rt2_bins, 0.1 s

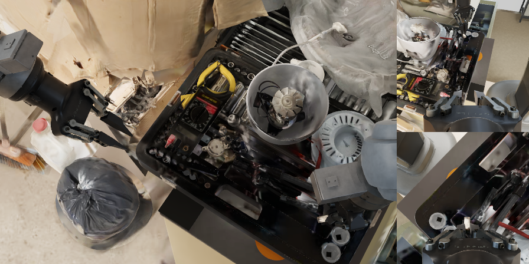R 358 -142 16, -3 6 -100, 88 47 0, 9. L 348 215 146, 0 -69 -72, -100 0 0, 23. Camera 99 15 874, 38 12 -92, 29 -96 0

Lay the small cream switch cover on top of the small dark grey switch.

0 128 128 127 128 128 128 244 128 128 128 128 128 128 196
